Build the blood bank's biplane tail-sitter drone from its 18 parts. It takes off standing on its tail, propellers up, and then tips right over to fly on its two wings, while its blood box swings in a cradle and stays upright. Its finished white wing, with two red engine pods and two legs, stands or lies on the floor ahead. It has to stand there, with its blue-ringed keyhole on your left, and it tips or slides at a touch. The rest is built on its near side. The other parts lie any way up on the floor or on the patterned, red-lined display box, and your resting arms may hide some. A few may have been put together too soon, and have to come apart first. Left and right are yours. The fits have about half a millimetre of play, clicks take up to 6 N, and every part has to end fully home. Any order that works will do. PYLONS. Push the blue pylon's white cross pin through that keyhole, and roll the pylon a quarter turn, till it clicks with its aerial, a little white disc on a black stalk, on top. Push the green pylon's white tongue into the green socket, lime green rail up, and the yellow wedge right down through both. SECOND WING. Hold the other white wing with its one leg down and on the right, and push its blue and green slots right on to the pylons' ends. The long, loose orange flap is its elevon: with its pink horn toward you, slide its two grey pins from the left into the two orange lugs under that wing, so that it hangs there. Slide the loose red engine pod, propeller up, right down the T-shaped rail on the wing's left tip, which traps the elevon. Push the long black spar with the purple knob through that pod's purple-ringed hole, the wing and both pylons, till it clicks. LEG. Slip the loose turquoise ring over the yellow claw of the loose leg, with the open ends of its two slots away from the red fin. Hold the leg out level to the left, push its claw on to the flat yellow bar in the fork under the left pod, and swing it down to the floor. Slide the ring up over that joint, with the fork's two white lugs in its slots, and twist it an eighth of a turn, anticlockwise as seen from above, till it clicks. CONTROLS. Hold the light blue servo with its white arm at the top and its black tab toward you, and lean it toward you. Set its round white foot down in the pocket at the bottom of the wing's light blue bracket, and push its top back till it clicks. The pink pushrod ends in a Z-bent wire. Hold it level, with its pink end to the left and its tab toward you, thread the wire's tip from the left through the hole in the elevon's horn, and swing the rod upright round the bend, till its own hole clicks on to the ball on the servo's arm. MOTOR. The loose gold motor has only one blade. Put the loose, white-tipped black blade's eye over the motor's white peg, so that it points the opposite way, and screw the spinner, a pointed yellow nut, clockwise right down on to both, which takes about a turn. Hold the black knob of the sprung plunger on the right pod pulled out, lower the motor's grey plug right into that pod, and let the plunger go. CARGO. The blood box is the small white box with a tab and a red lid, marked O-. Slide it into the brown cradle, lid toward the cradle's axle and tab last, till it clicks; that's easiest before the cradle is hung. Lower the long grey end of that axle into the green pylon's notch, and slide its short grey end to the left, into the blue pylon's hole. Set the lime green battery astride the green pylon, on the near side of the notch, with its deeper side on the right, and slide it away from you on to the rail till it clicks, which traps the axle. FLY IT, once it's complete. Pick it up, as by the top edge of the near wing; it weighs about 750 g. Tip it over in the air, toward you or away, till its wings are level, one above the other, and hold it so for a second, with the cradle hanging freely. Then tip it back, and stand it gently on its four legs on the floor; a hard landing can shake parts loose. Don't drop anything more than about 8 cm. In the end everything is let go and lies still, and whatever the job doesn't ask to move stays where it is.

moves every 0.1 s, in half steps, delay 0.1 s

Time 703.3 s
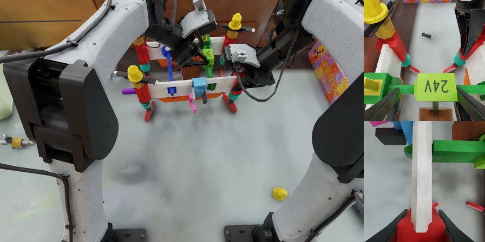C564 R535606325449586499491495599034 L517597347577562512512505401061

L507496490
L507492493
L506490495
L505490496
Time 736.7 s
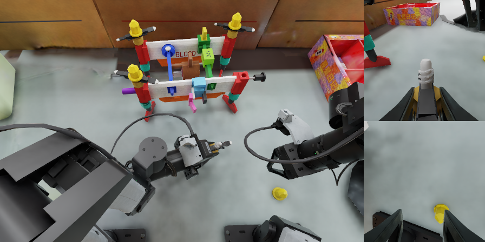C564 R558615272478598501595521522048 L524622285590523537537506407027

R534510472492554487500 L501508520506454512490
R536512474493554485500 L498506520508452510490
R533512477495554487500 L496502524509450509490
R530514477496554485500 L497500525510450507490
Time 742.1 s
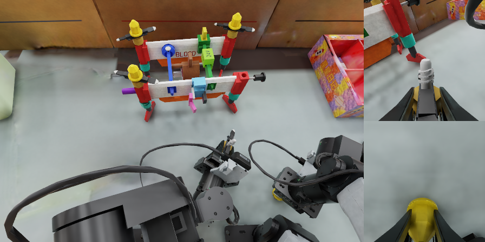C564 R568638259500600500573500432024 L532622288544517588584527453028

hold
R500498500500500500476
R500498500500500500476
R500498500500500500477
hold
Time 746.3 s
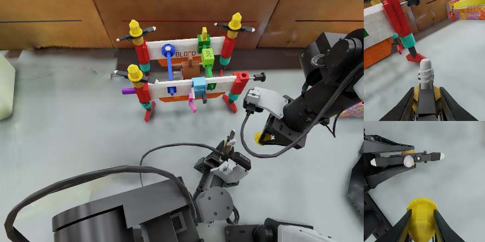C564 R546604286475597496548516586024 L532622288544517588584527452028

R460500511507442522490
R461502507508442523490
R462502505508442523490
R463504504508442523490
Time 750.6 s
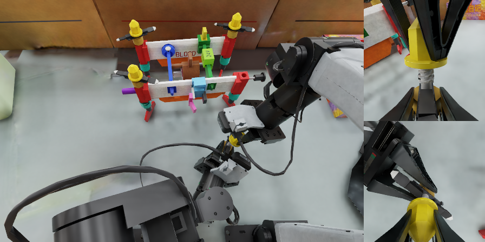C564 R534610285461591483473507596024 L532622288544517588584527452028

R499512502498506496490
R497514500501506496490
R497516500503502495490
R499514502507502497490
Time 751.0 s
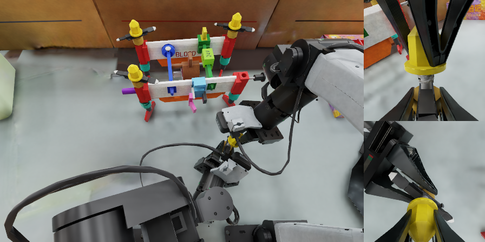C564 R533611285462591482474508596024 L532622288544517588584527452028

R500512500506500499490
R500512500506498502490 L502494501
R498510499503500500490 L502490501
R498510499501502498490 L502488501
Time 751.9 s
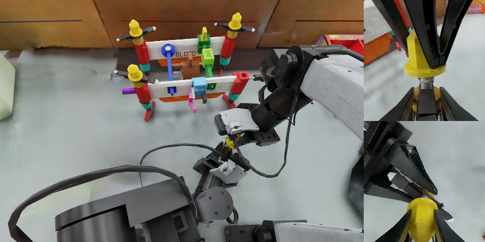C564 R533613285462591483474508596024 L531624288544520588583529452028

R501504498 L503484502503500492490
L505482503503500492490
L506482502503500492490
L506482502503500492490
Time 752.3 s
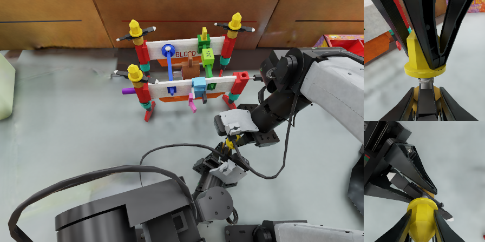C564 R533614285462591484475507597024 L531625288544520588583530452028

L506484502503500492490
L505484503503500492490
L506484502503500492490
L506484502503500492490
R503496502500500507490 L506484502503500492490
R507490505501502513490 L503484502503500492490
R509486504495504511490 L504484501503500492490
R508482503491504506490 L504486501502500494490
R505486503495502497490 L502490501
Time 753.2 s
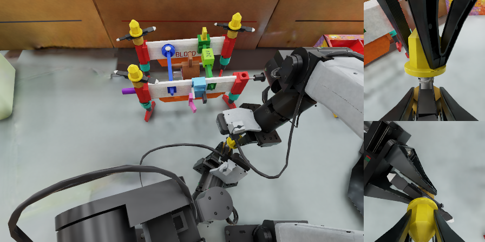C564 R533612285458589484477507597024 L532624288544518588583528452028

R506494502500502493490
R505502503508500496490
R505504503514496498490
R505506503512492504490
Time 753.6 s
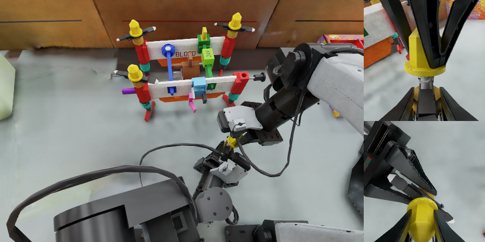C564 R533611285458589485478506597024 L532622288545517588584527452028

R507508505509490509490
R505510503497490508490
R502510501491492506490
R502510501490498498490
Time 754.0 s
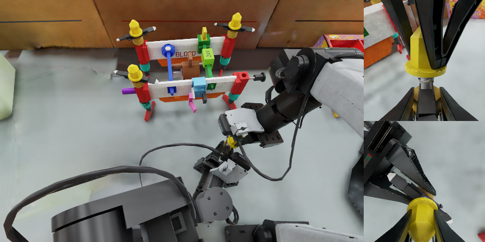C564 R533612285456589486475502597024 L532623288544518588584527452028

R502508501490502490490
R502508501496506488490 L502496501
R500512500499510487490 L504496501
R502516497499504494490 L504494501
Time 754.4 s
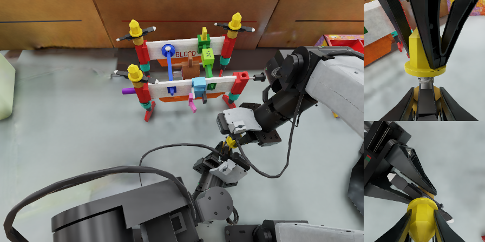C564 R533612285458589484476505597024 L531624288543519588583529453028

R502518494499498502490 L504492501
R502516494496494502490 L504492501
R502514494496496502490 L504490501
R503512495494496501490 L504488501502500494490
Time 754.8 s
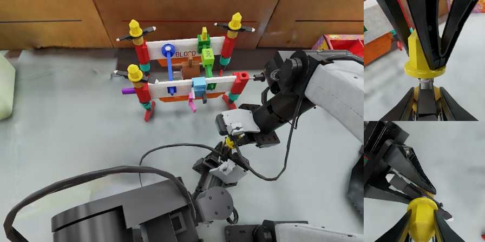C564 R533613285458590486477504597024 L531624288543520588583530453028

R503512495494496501490 L504490501502500494490
R502512494494496501490 L504490501502500494490
R502512494494498501490 L504488501502500494490
R502512494494498501490 L504490501502500494490
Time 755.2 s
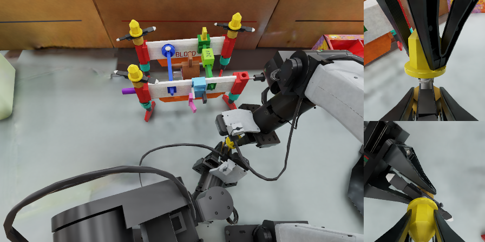C564 R533613285458590486476504597024 L531624288543520588583529453028

R502512494494498501490 L504490501502500494490
R502512494494498501490 L504490501502500494490
R503512495494498501490 L504490501502500494490
R502512494494498501490 L504490501502500494490
R502512494494498501490 L504490501503500495490
R502512494494498501490 L504490501503500495490
R503502500494498505490 L504490501503500495490
R505492503494496508490 L504490501503500495490
R507490505485496504490 L504490501503502495490
R508490503480496498490 L501492498
R503496500486498492490 L497498498
R501500498496498488490
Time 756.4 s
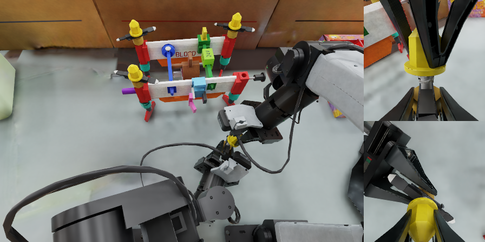C564 R533611285457588481476509597024 L532623288543518588584528454028

R500504500509496491490 L497502498
R500506500514494498490
R500508500511492508490
R502510501507488515490
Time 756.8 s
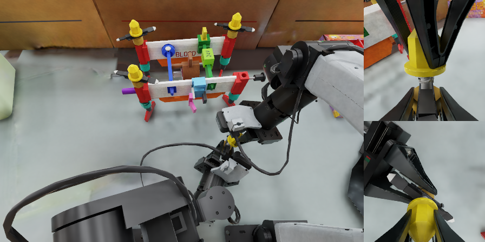C564 R533611285461590484475506597024 L532622288543518588584528453028

R499510502495488514490
R497510500489490509490
R494508501487496498490 L497498500
R496504502488502489490 L499492502
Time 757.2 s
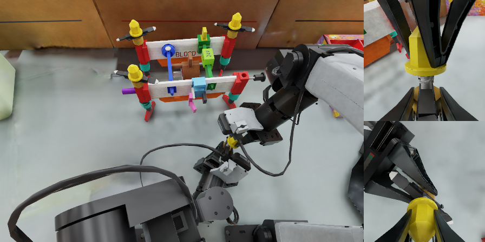C564 R534612285457588481472507596024 L532624288544519588583529452028

R494506501496508488490 L500490503
R494510501501514488490 L500490503
R497514498501506498490 L502490501
R498516496500496507490 L503488502502498494490
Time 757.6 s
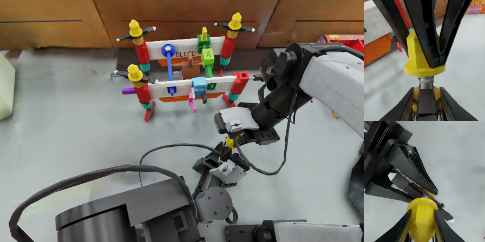C564 R533613285461590482475509596024 L531624288544519588583530452028

R498516496497492508490 L503488502502498494490
R498514496495494507490 L503488502502498494490
R498514496494496505490 L503486502500498493490
R498514496494496505490 L505486503502500494490
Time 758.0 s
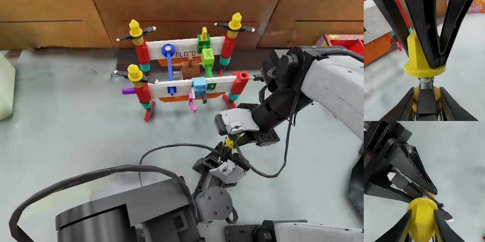C564 R533613285460590483474507596024 L531624288544520588583530452028

R498514496494498505490 L506486502502500494490
R498512496495498504490 L506486502502500494490
R498512496493498503490 L506486502502500494490
R498512496493498503490 L506486502502500494490
R498512496493498503490 L506486502502500494490
R498512496493498503490 L506486502502500494490
R498512496493498503490 L506486502502500494490
R498512496493498503490 L506486502502500494490
R498512496493498503490 L504486501502500494490
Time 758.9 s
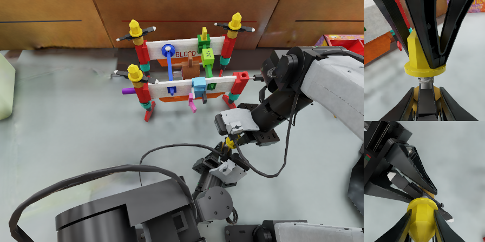C564 R533613285460590483474507596024 L531625288543520588583530453028

R496512495493498503490 L504486501502500494490
R496512495493498503490 L504486501502500494490
R503500500498500499490 L504486501502500494490
R507488505503502495490 L504486501502500494490
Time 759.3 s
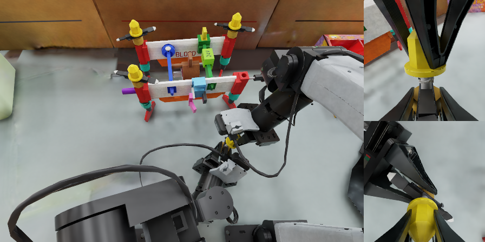C564 R533613285460590483474507596024 L531625288543520588583530453028

R507488505503502495490 L504486501502500494490
R506492502 L503490500502500494490
R504500501
R503504502
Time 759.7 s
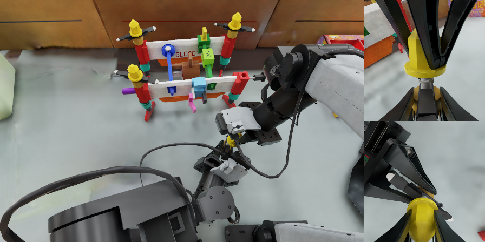C564 R533612285461591486475504597024 L531623289543518589584528454028

R503504502
R503504502
R504504501
R504504501
R503504502
R503504502
R504504501
R503504502
R503504502
R503504502
R503504502
R503504502
R503504502
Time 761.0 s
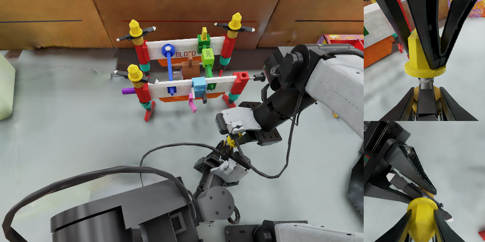C564 R533612285461591485475505597024 L532623288543518588584528453028

R503504502
R502504504
R502504504
R502504504
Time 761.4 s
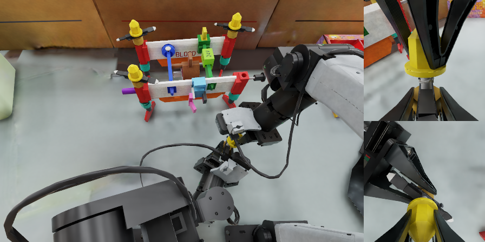C564 R533612285461591485475505597024 L532623288544518588584528453028

R502504504481540492490
R502504504466582486490
R502504504450614480490
R502506501444630478490
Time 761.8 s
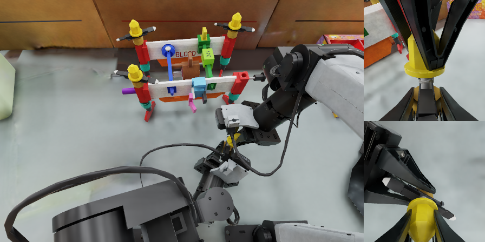C564 R533612285461591485496514599024 L532622288544516588584526453028

R500504503441640476490 L496512502498500506490
R500504503441644476490 L496514502497498508490
R500504503440646475490 L493514503499498509490
R500504503440646475490 L493514503499498509490
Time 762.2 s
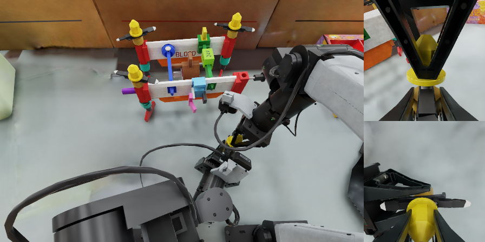C564 R532612286461591485558536573024 L532621288545515588584525453028

R499504504440646475490 L496512502497498508490
R499504504440646475490 L496512502498500506490
R499504504440648475490 L496512502498500506490
R499504504440648475490 L496512502498500506490
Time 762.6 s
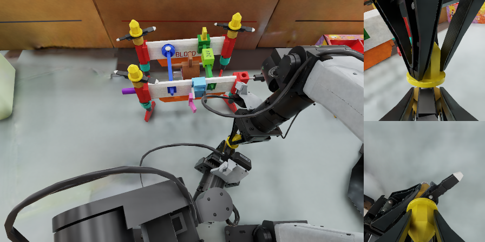C564 R532612288462591485592539506024 L532621288545515588584525452028

R499504504440648475490 L497512500498500506490
R498502506440648475490 L498510499
R498502506440646475490 L498508499
R499502504440646475490 L498508499
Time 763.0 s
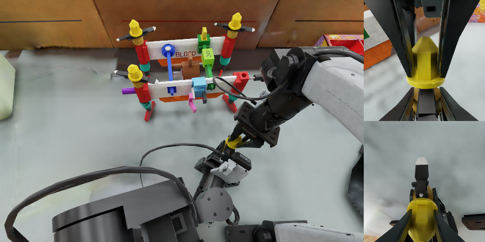C564 R533614289463592485574519435024 L532621288545516588584526452028

R501502506441648476490 L497508500
R500502507441648476490 L498508499
R500502507440648475490 L498508499
R500500507440648475490 L498506499
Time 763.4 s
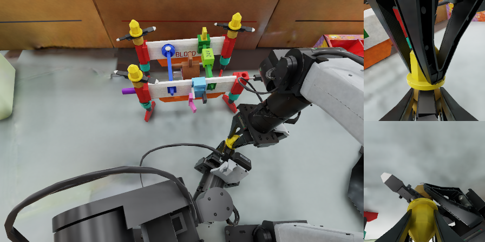C564 R535615288463592485513489402024 L532622288545516588584526452028

R500498507455608484490 L498506499
R501498506474566489490 L498504499
R501496506486534495490 L498504499
R501496506494518498490 L500504500
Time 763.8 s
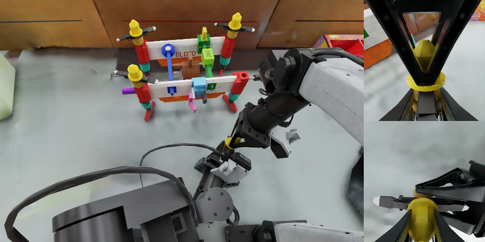C564 R536616287463592484466471411024 L532622288545516588584526452028

R501496506498510499490 L499504502
R501496506 L499504502
R501496506 L498504499
R501496506 L498504499
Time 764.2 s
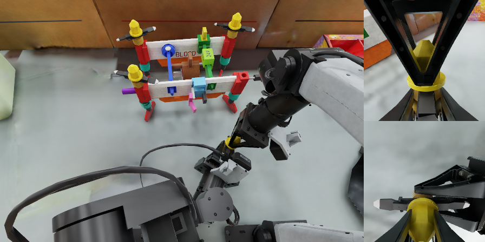C564 R536616287463592484458469415024 L532622288545516588584526452028

R501496506 L498504499
R501496506 L498504499
R501496506 L498504499
R501496506 L500504500
R501496506 L500504500
R500498503 L500504500
R499498502500500500490 L498504499
R499500502500500500521 L498504499
R499500502500500500521
R500498503500500500518
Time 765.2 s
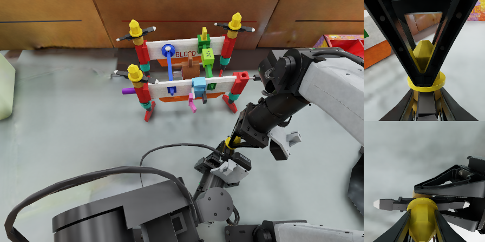C564 R536616287463592484458468415034 L532622288545517588584526452028

R502500501
hold
hold
R504500498
